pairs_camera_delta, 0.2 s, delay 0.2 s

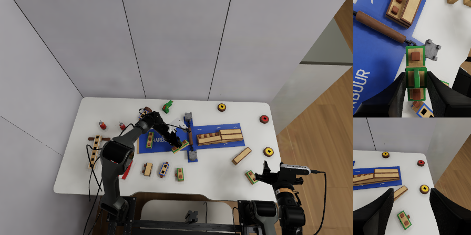R 389 190 815, 15 -51 84, 99 6 -15, 55. L 8 131 1040, 52 56 64, 43 47 -77, 30. Camera 1089, 0 -48 -88

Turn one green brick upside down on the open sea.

R: position x=-42 y=-122 z=+34 rotation rx=+8.9 ry=+9.6 rz=-28.3 grip=-1 | L: position x=+7 y=-3 z=-36 rotation rx=-19.9 ry=-10.7 rz=-30.2 grip=-13
